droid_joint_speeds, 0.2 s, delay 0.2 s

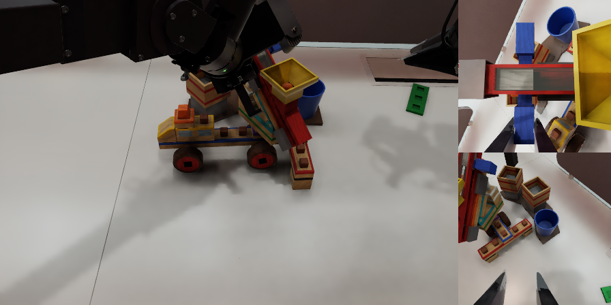R joints -7 89 84 -51 -43 -47, 391 -230 231, 45 64 -62, 81 -58 -2, 26. L joints -42 98 85 -28 -21 36, 398 28 209, 73 -21 -66, -66 -46 -59, 16. Camera -74 40 533, 68 -2 -74, 0 -100 2

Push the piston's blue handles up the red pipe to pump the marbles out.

[0.00, 0.00, 0.00, 0.00, 0.00, 0.00, 0.69, 0.00, -0.04, -0.11, 0.11, 0.08, 0.09, 1.00]
